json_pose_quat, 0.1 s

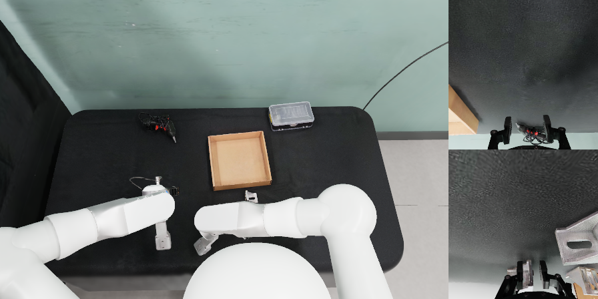R 392 -44 21, 22 -42 -88, 89 46 1, 23. L 488 228 101, 49 5 -87, -10 100 0, 46. Camera 36 39 1186, 48 0 -88, -1 -100 -1
{"right": {"position": [0.392, -0.044, 0.021], "rotation": [0.208, 0.506, 0.828, -0.124], "gripper": 0.023}, "left": {"position": [0.488, 0.228, 0.101], "rotation": [0.257, -0.047, 0.965, 0.014], "gripper": 0.046}}

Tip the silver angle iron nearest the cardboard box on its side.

{"right": {"position": [0.390, -0.042, 0.023], "rotation": [0.206, 0.506, 0.828, -0.125], "gripper": 0.027}, "left": {"gripper": 0.047}}
